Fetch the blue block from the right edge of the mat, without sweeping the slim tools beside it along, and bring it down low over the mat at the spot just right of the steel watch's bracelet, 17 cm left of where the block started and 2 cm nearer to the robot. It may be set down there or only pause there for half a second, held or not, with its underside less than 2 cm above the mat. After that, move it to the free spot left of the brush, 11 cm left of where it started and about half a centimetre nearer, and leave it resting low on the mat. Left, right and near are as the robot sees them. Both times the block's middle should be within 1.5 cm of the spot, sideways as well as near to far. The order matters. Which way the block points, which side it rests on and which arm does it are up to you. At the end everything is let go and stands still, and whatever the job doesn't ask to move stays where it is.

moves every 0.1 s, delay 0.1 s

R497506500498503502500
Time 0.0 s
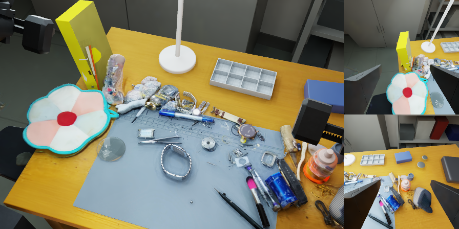C554 R577623335532567567591498459086 L434622399530564571592501461087

R494513500496505504500
R489524500493510508500
R486531499490513510500
R481542499487517513500
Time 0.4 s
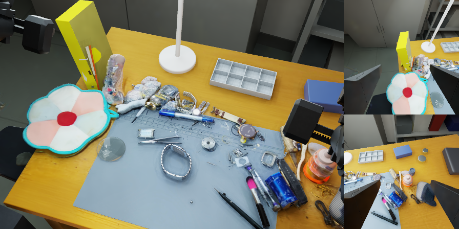C554 R574629335533573560587502450086 L434622399530564571592501461086

R479548499485520515500
R479552500484522517500
R480552500484522517500
R483551500485521516500
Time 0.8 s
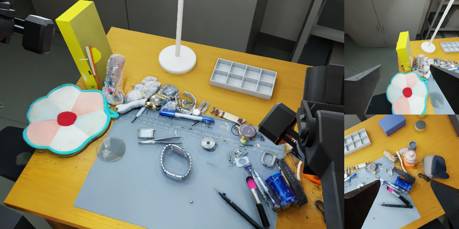C554 R566648334529590533568505427086 L434622399530564571592501461086

R485551499485521516500
R490544500487518513500
R494536500489515511500
R498525501494509507500
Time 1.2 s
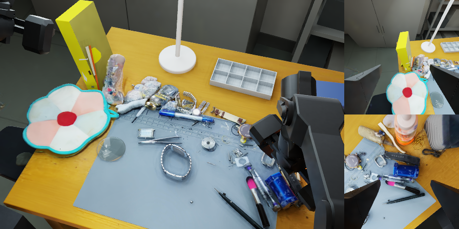C554 R561667334516598508545500411086 L434622399530564571592501461086

R500517501497504504500
R500509500
R500503500
hold
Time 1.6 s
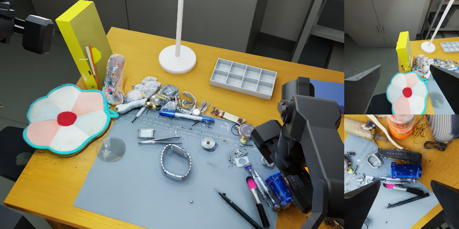C554 R561673334511599503540498408086 L434622399530564571592501461086

hold
R501505500
R503509501
R505518501
R505524502
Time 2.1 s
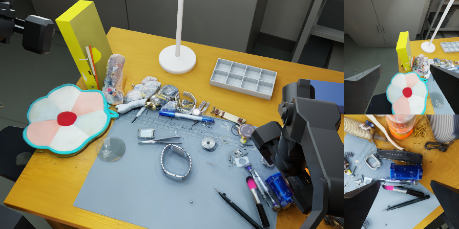C554 R562675334511599503540498408086 L434622399530564571592501461086

R504525501
R503521501
R502517500
R502514501
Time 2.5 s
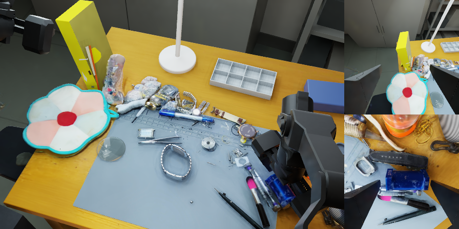C554 R564684335511599503540498408086 L434622399530564571592501461086

R502510501
R501507500
R500503500
hold
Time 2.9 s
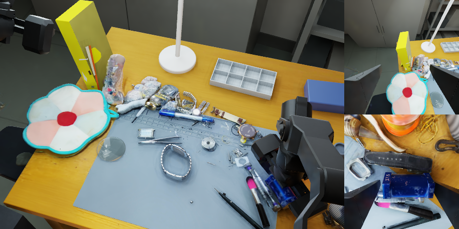C554 R564688335511599503540498408086 L434622399530564571592501461086

hold
hold
R499500500500501500460
R500500499500501500460
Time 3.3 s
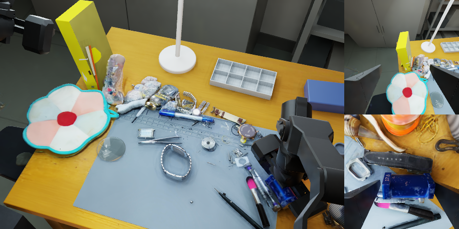C554 R564688335511599503540498408079 L434622399530564571592501461086

R501500500500500500460
R500500500500500500460
R500500500500500500460
R500500500500500500460
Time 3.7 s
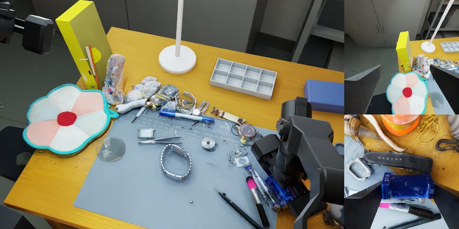C554 R564688335511599503540498408067 L434622399530564571592501461086

R500495500
R500490500
R496480502
R493473503501501499490
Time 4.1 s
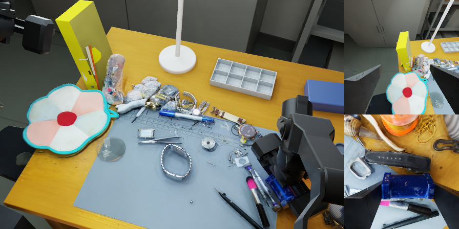C554 R564686335511599502540498408067 L434622399530564571592501461086

R476475508501506499490
R462481513500511500490
R453490516500513500490
R451496517500513500490
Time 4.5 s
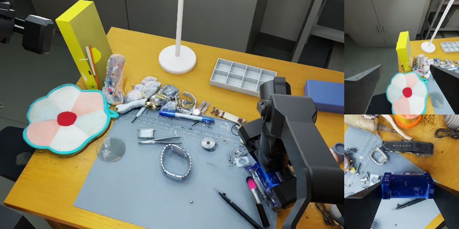C554 R553677339512599502531498405067 L434622399530564571592501461086

R451502516500513500490
R451503516501513500490
R458507514501512500490
R465509512500511500490
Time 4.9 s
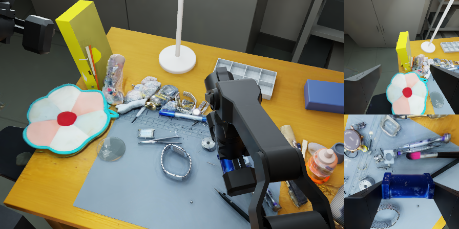C554 R533678345513599499514498401067 L434622398530564571592501461086

R475512508500506500490
R482514506
R492513503
R497509502
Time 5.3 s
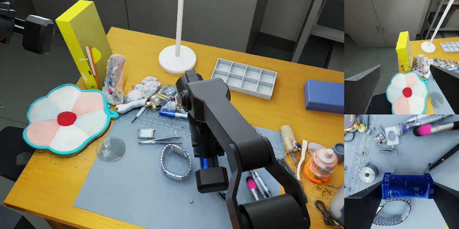C554 R524683348513599498507497400067 L434622398530564571592501461086

R499504500
hold
hold
hold
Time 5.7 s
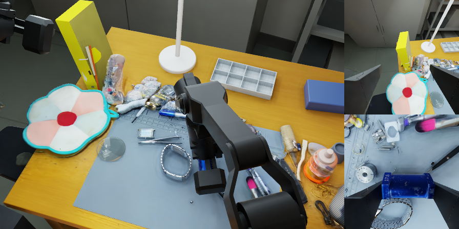C554 R524685348513599498506497400067 L434622398530564571592501461086

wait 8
R507497498
R513495496
R523495492
R530496490
R529502489
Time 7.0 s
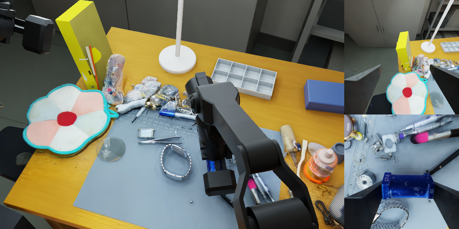C554 R530683346513599498506498400067 L434622398530564571592501461086

R524506491
R515511495
R508513498
R502511500
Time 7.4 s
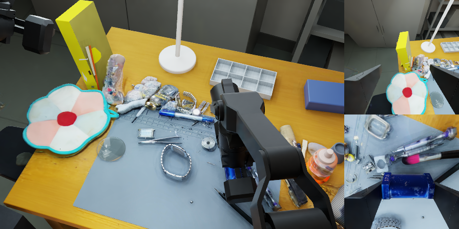C554 R539686343513599499506498400067 L434622398530564571592501461086

R501507499
R500503499
hold
R500502499
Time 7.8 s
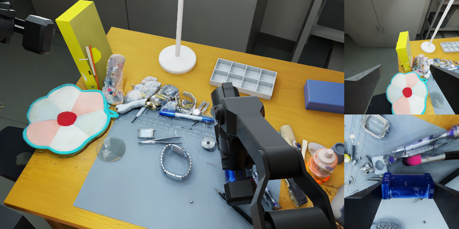C554 R539688343513599499506498400067 L434622398530564571592501461086

R501502499
R501502499
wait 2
R500500500499500500520
R500501499499500500520
R500500500500500500519
hold
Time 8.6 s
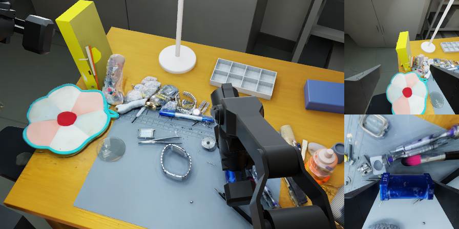C554 R539689343513599498506497400086 L434622398530564571592501461086

hold
hold
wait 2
R499496500
R499492501
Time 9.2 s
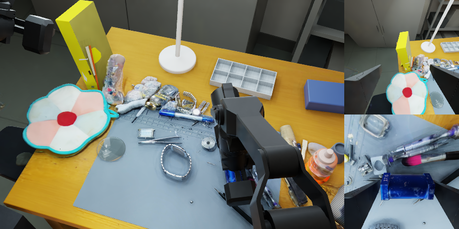C554 R539688343513599498506498400086 L434622398530564571592501461086

R497484500
R496478500
R495469500
R494463499
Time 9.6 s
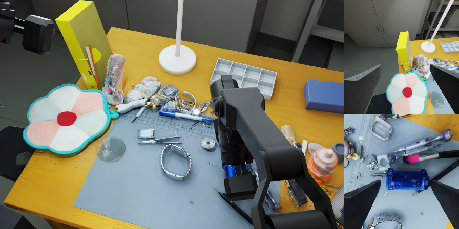C554 R538681343513599499506498400086 L434622398530564571592501461086

R495466499
R496471500
R497481499
R498487499
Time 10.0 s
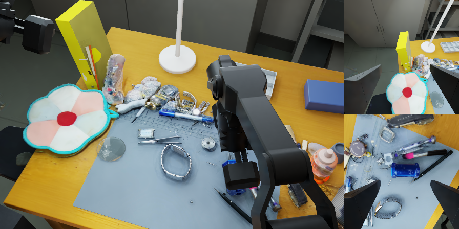C554 R536668343513599498506498400086 L434622398530564571592501461086

R499494499
R499498500
hold
hold
